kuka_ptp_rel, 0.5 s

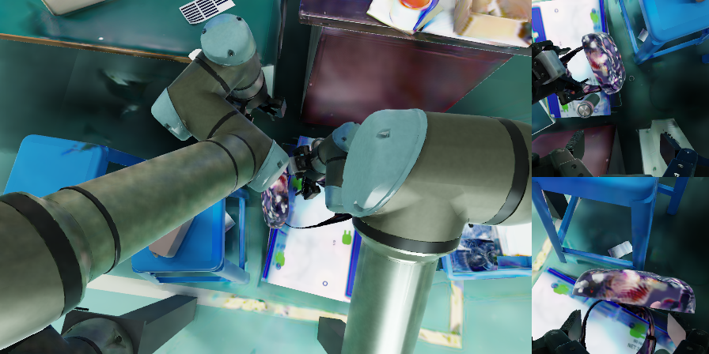R joints 93 -32 112 -164 -72 72, 483 -59 527, -12 32 -94, 94 35 0, 87. L joints 55 -62 109 -147 -92 -23, 570 65 790, 11 -11 -99, 19 98 -8, 79. Camera 230 1 1530, 24 3 -97, 14 -99 1

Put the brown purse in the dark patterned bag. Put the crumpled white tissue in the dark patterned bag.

R: PTP_REL {A1 5.10, A2 -6.30, A3 0.17, A4 5.38, A5 -6.39, A6 -3.84}
R: GRIP(87.6)
L: PTP_REL {A1 2.66, A2 -3.07, A3 -2.33, A4 6.77, A5 0.82, A6 -9.96}
L: GRIP(77.9)
